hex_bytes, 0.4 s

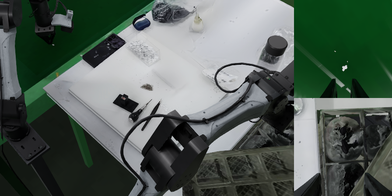R 342 797 487, 40 87 28, 67 -8 -74, 50. L -365 963 928, -2 100 -1, 15 -1 -99, 18. Camera 960, 0 82 57, 100 0 0

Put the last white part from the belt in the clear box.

8008008008008008007DB80D7F67FC800800800D32
